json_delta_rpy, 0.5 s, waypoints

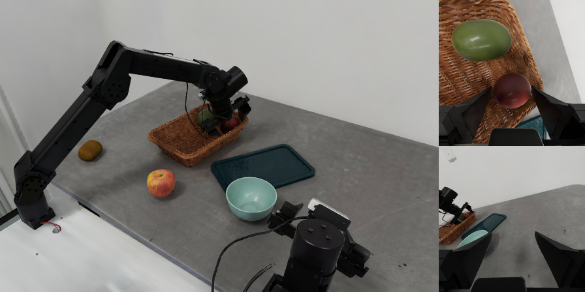R 240 -287 125, 96 12 -26, 5 -96 -26, 87. L 552 101 46, 51 7 -86, 76 -51 41, 79. Camera -199 -345 585, 68 45 -58, 54 -84 -1

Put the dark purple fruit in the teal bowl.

{"left": {"position": {"x": 4.0, "y": 0.6, "z": -3.1}, "rotation": {"roll": -0.1, "pitch": -0.1, "yaw": -0.2}, "grip": 0.75}}
